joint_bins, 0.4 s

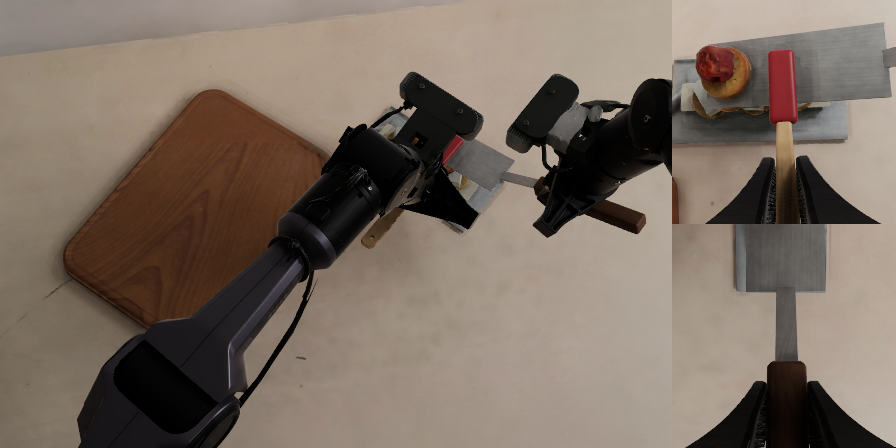R joints -11 100 -72 14 56 -54, 373 -278 132, 19 17 -97, 69 -73 1, 20. L joints -50 139 -132 3 57 -1, 415 -139 118, 37 -34 -87, -72 -70 -3, 10. Camera 7 17 949, 40 -6 -91, -14 -99 0

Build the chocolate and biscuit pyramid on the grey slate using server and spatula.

125 125 133 129 127 124 0 128 128 129 128 126 128 0
